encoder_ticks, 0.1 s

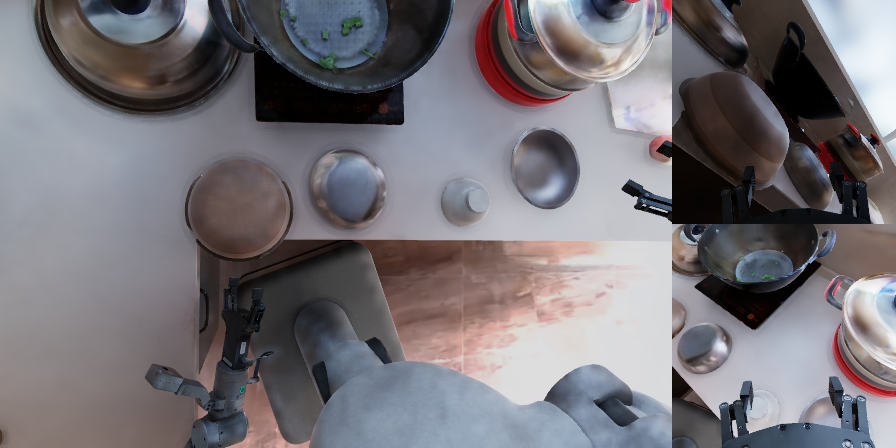R joints -65 45 105 -123 51 59 70, 256 -424 347, 75 33 -57, 41 -91 0, 70. L joints 35 59 43 -115 -88 -46 -29, 257 144 66, 88 -47 8, -32 -46 83, 70. Camera 356 82 766, -6 -18 -98, -32 -93 19
1307,2555,3245,651,2623,2724,2847,70,2452,2717,2540,737,1048,1521,1718,70

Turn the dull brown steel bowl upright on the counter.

1307,2555,3245,651,2623,2724,2847,70,2451,2668,2551,760,1013,1526,1692,70
